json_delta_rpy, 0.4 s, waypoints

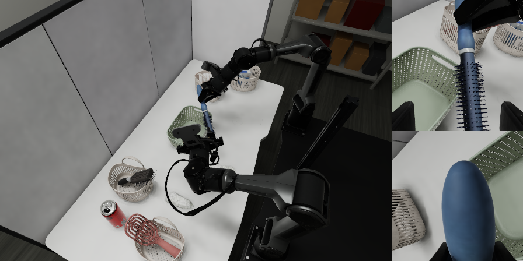R 382 -59 247, 53 35 -77, -37 -72 -58, 22. L 316 121 277, 34 -87 -35, -86 -44 26, 51. Camera 137 558 897, 25 -56 -79, -91 -41 0

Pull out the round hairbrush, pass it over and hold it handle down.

{"right": {"position": {"x": -17.6, "y": 15.7, "z": 36.0}, "rotation": {"roll": 1.5, "pitch": -8.5, "yaw": 7.9}, "grip": 0.00}, "left": {"position": {"x": 8.4, "y": -49.8, "z": 14.3}, "rotation": {"roll": -1.4, "pitch": 4.1, "yaw": -6.0}}}
